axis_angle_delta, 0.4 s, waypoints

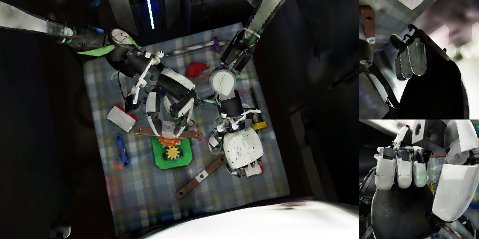R 502 -42 157, 71 -23 -66, -32 -95 -2, 24, tips 39 99 71, 40 48 77, 22 77 8, 37 76 -6, 51 75 -20. L 591 84 55, 30 -65 -70, 91 42 0, 33, tips 45 -99 68, 42 -39 70, 27 -70 9, 41 -69 -5, 55 -66 -17. Camera 666 -52 1104, -19 5 -98, 23 97 0

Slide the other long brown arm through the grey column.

right position: 0.2 -0.3 0.2; rotation: -0.16 -0.58 -0.80 0.8; gripper: 1.0; thumb: 0.0 0.1 0.0; index: 0.0 0.0 0.0
left position: 0.0 0.0 -2.0; rotation: -0.10 -0.26 -0.96 0.8; gripper: 4.0; thumb: 0.0 0.1 0.0; index: 0.0 -0.1 0.0
